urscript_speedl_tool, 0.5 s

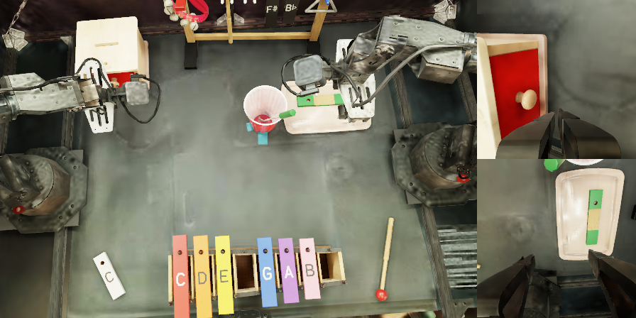R 192 652 311, -7 100 1, -6 -1 100, 59. L -319 777 383, -4 91 42, 10 42 -90, 2. Camera 854, -1 96 28, 100 1 0

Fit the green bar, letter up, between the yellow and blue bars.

speedl(in_tool([-0.051, 0.073, 0.103, -0.01, -0.04, 0.01]), a=5) # right
rq_move(0) # right
speedl(in_tool([0.000, 0.000, 0.000, 0.00, 0.00, 0.00]), a=5) # left
rq_move(242) # left
